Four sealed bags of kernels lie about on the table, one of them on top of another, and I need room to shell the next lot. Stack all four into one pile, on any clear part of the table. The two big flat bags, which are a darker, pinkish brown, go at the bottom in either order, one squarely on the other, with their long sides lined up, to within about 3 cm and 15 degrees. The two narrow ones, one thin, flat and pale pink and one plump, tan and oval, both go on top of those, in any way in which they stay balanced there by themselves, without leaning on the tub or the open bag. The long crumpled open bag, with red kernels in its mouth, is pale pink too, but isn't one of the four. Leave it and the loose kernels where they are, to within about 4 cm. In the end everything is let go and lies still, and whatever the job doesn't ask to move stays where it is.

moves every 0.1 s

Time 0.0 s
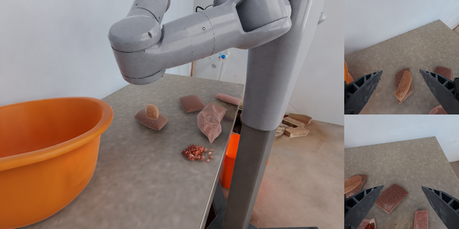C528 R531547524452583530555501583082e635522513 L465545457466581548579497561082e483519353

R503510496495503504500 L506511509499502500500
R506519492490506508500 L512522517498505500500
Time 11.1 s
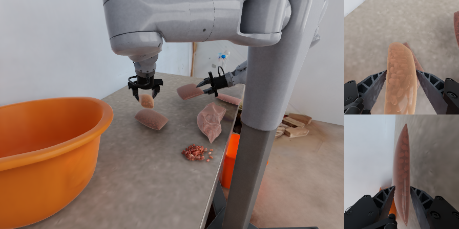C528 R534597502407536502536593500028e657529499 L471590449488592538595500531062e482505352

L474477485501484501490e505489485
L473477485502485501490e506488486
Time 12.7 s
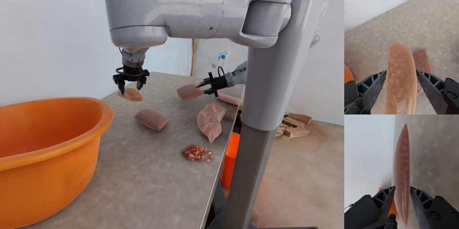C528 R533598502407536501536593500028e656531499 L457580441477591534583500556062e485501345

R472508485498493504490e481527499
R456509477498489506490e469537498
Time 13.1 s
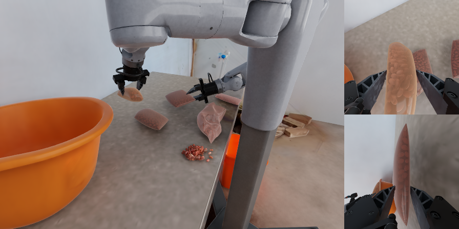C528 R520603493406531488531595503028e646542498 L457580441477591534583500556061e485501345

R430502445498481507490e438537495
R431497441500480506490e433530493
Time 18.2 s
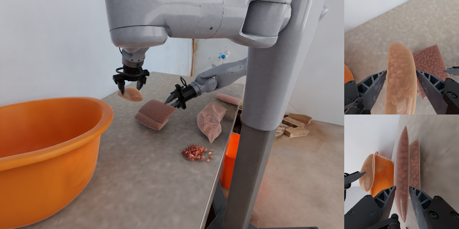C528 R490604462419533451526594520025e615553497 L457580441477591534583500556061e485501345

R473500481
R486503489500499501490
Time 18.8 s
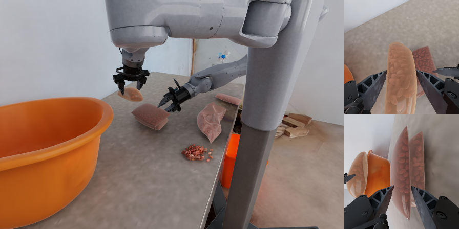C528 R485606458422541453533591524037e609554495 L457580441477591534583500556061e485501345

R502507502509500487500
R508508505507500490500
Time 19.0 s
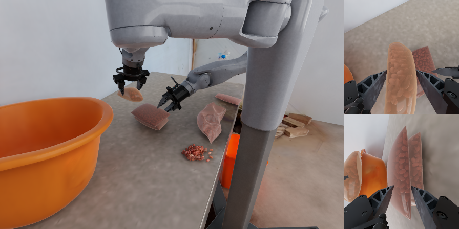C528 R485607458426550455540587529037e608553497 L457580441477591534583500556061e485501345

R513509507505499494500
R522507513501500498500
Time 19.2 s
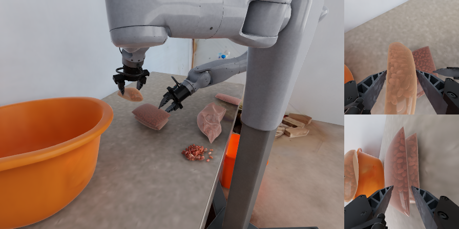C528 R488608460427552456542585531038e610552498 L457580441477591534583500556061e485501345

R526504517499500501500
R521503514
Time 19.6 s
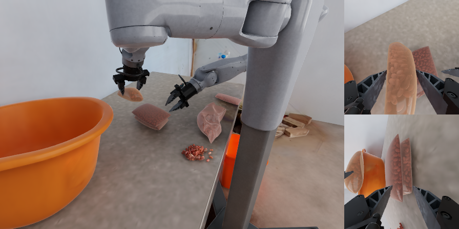C528 R496603464424546454537589528046e618549500 L457580441477591534583500556061e485501345

R512473510496501507507
R507495505
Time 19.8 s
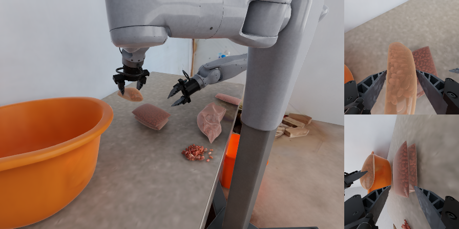C528 R498599466422542453534591526049e622548502 L457580441477591534583500556061e485501345

R502501499
hold
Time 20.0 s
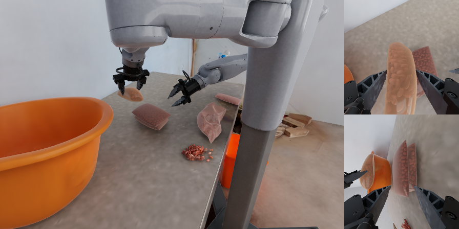C528 R498599466422542453534590526049e622548502 L457580441477591534583500556061e485501345

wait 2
R513500506500503500510
R527500513500506500510
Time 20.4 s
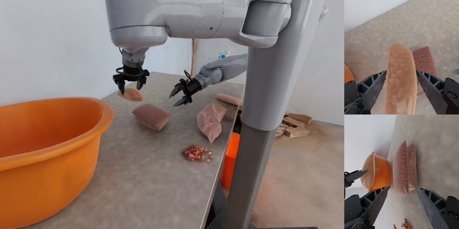C528 R501599467421542455534591525056e626547502 L457580441477591534583500556061e485501345

R535502518500508499506
R524502512500505499500
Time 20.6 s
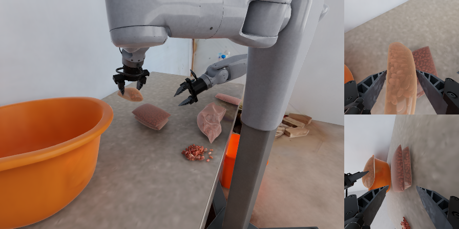C528 R507599470419543459536590523059e632545502 L457580441477591534583500556061e485501345

R524502511500505499500
R528499514499507500500
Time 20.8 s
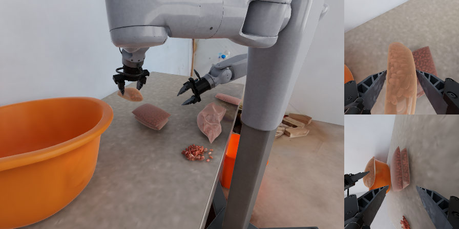C528 R511599472418542462536591521059e636542502 L457580441477591534583500556061e485501345

R536502518499508499500
R524503513500505499500
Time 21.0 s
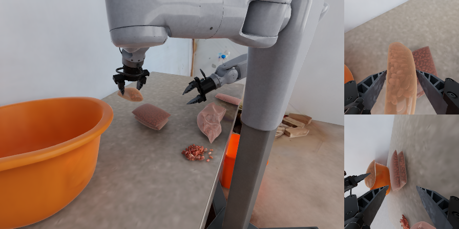C528 R516599475416542465537591519059e641540502 L457580441477591534583500556061e485501345

R524502512500505499500
R528499514500506500500
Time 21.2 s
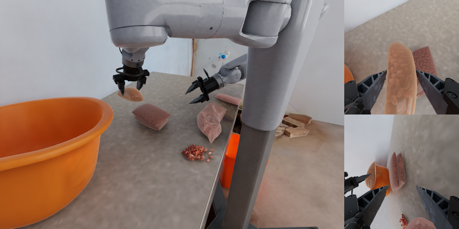C528 R522599477415542469538591517059e646536502 L457580441477591534583500556061e485501345

R536502518500507498500
R524503512500505498500
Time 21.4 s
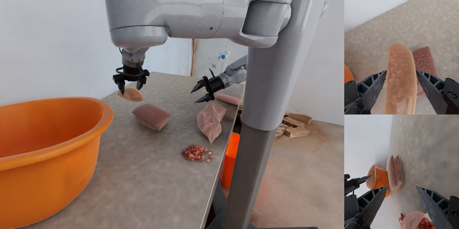C528 R528599481414543472540590516059e650532502 L457580441477591534583500556061e485501345

R524502512500505499500
R528500514500507500500
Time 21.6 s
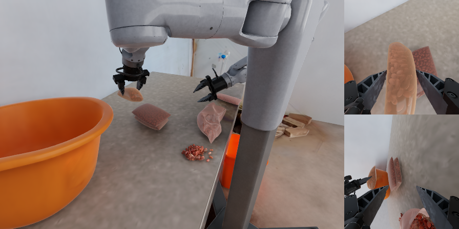C528 R532599483413542476540591514059e653529502 L457580441477591534583500556061e485501345

R536503518500508498500
R525503510500505498500
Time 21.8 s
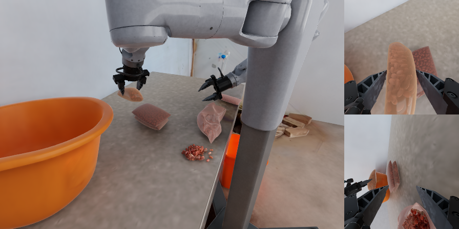C528 R538599486412543480542590512059e657524501 L457580441477591534583500556061e485501345

R524503511500505499500
R528500513500506500500
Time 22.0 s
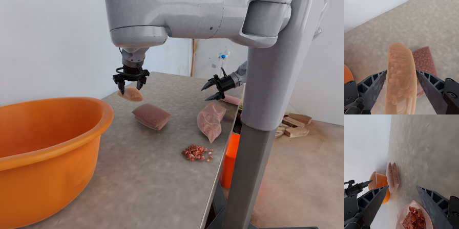C528 R542599488411542483541591510059e659521501 L457580441477591534583500556061e485501345

R537503517500507498500
R525502511500505498500
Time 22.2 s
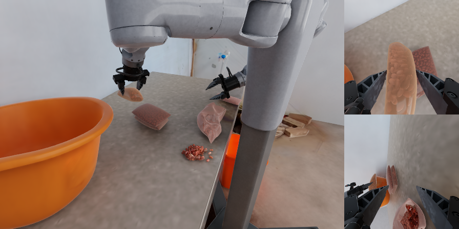C528 R549599491411543487543590508059e661517500 L457580441477591534583500556061e485501345

R524503511500505498500
R528500513499506500500
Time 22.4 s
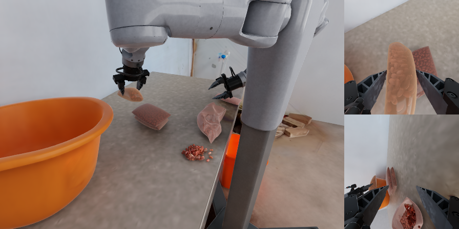C528 R553599493410543490543590506059e662513500 L457580441477591534583500556061e485501345

R536503517500508499500
R525503512500505498500
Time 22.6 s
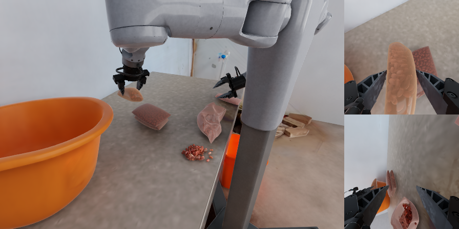C528 R559599496410544495543590504059e663509500 L457580441477591534583500556061e485501345

R525503510500505498500
R529500514500507499500
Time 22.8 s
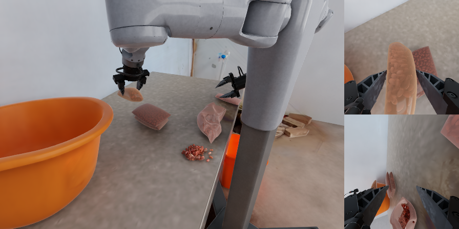C528 R564599498410544498544590502059e664506499 L457580441477591534583500556061e485501345

R536503516500507498500
R524502511500504499500
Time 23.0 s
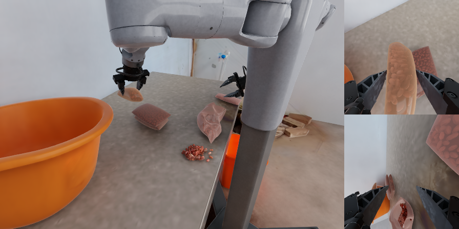C528 R570599501410544502544590500059e665503499 L457580441477591534583500556061e485501345

R524504512500505499500
R529503515500507499500
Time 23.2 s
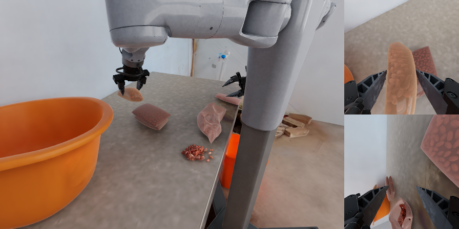C528 R574599503410544505544590498059e665501499 L457580441477591534583500556061e485501345

R535505517500508498500
R535505517500507498500
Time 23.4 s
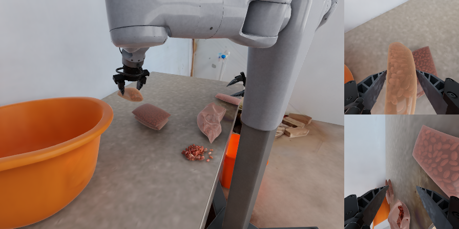C528 R579600505411544509544590495059e665500498 L457580441477591534583500556061e485501345

R535507517500506498500
R534507516500505498500
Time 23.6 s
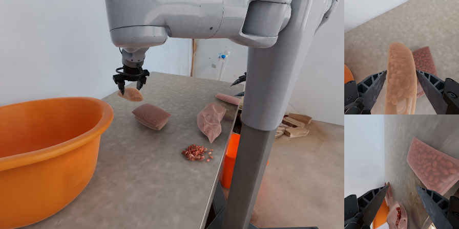C528 R587601509412545513545589493059e665498498 L457580441477591534583500556061e485501345

R526506512500503499500
R522506510500503499500
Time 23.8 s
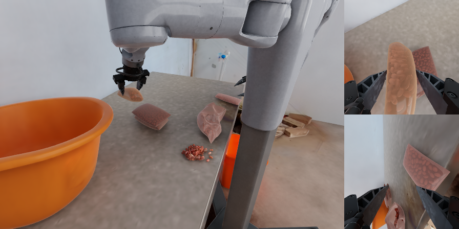C528 R592602512412546515545589492059e665498498 L457580441477591534583500556061e485501345

R519505509500503499500
R517505507500503499500
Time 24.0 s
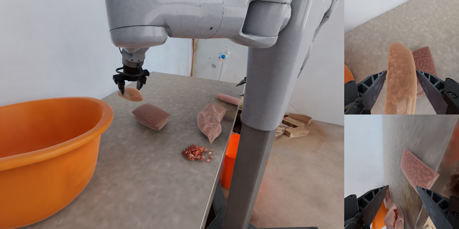C528 R595603513413546517545589491059e665498498 L457580441477591534583500556061e485501345

R514504507
R511504505
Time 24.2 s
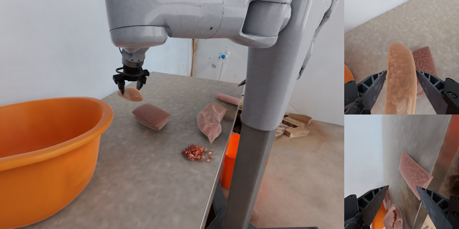C528 R598603514413546518545589491059e665498498 L457580441477591534583500556061e485501345

R509503504500501499500
R507502503
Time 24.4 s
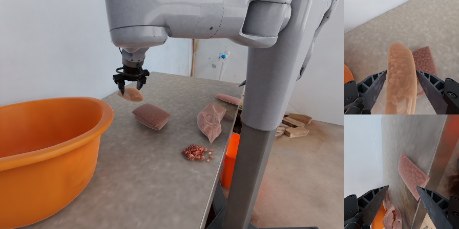C528 R599604515414547518546588490059e665498498 L457580441477591534583500556061e485501345

R506502503500502500500
R506502503
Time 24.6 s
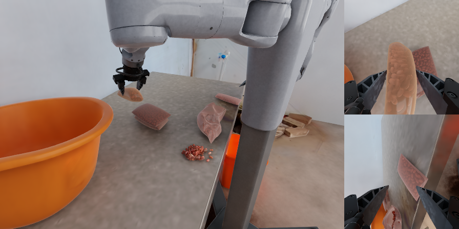C528 R601604516414547520546588490059e665498498 L457580441477591534583500556061e485501345

R506502502
R505502502
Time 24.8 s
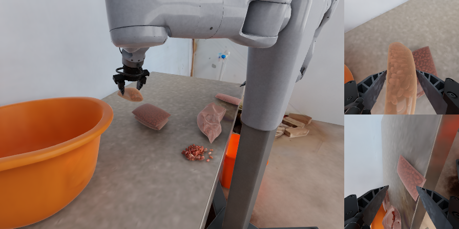C528 R602604516414547520546588490059e665498498 L457580441477591534583500556061e485501345

R504502502
R502501501
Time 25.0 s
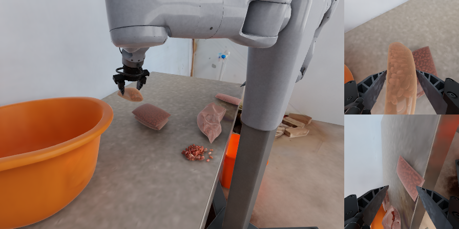C528 R602605517414547520546588490059e665498498 L457580441477591534583500556061e485501345

hold
hold
hold
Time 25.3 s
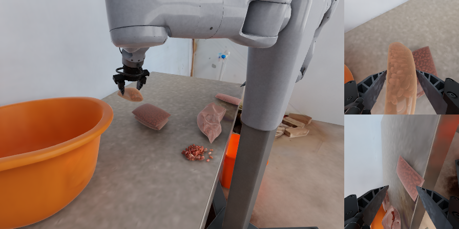C528 R602605517414547520546588490059e665498498 L457580441477591534583500556061e485501345

R497513498500502498511
R492526497499503496511
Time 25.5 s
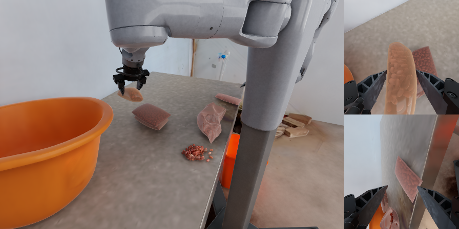C528 R602608516415549521548587489066e665500498 L457580441477591534583500556061e485501345

R490534496498501497506
R491535500499500498500
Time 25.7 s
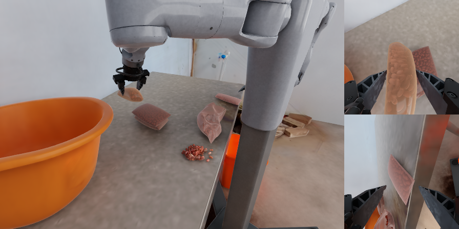C528 R601615516417551521550586487069e665506498 L457580441477591534583500556061e485501345

R493528502
R492518501
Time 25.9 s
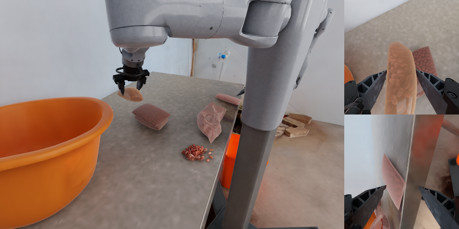C528 R600620516417552521550585487069e665511498 L457580441477591534583500556061e485501345

R493514502
R495509501
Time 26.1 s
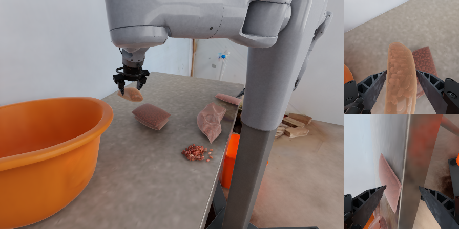C528 R599623516417552521550586487070e664513498 L457580441477591534583500556061e485501345

R498505501
R504502499
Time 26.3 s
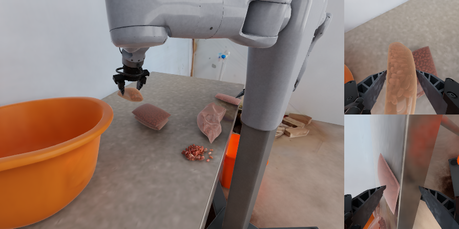C528 R599623516417551521550586487070e664514498 L457580441477591534583500556061e485501345

R508501498
R513502497
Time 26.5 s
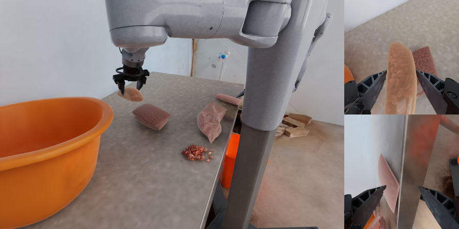C528 R600623516416551521549586487070e664514498 L457580441477591534583500556061e485501345

R514502497
R511502498
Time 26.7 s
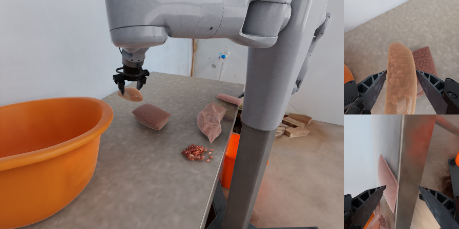C528 R602623515416551521549586488070e664514498 L457580441477591534583500556061e485501345

R505496499502500507487
R502490500504500515487
